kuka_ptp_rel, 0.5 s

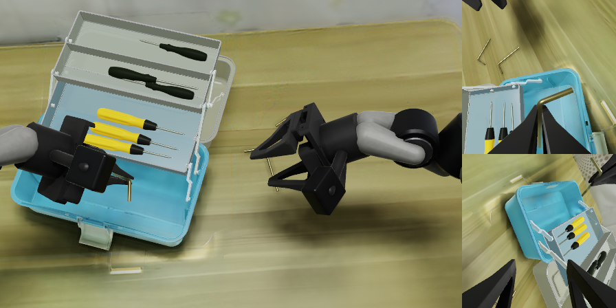R joints -29 33 -32 -73 -13 -60 -58, 459 -49 166, -7 84 -54, 53 49 69, 46. L joints -38 56 -45 -87 12 -29 -66, 447 140 178, -8 -72 -69, -88 37 -29, 4. Camera 183 11 879, 38 -2 -92, -4 -100 0

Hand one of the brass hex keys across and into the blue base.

R: PTP_REL {A1 1.09, A2 0.84, A3 1.80, A4 -9.23, A5 -22.67, A6 2.76, A7 4.90}
R: GRIP(56.7)
L: PTP_REL {A1 -5.24, A2 0.63, A3 -5.86, A4 -3.89, A5 -12.96, A6 16.84, A7 2.49}
L: GRIP(0.0)
